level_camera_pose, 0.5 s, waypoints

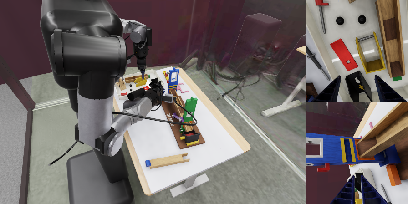R 61 697 758, 52 37 77, -2 91 -42, 12. L -71 724 931, -4 100 -8, -11 7 99, 57. Camera 821, 0 72 69, 100 0 0
R515674440552537577498591458012 L482681483496600492489507599057

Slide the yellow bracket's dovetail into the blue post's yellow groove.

R515674440552537577498590458012 L476682488494600497459501591058
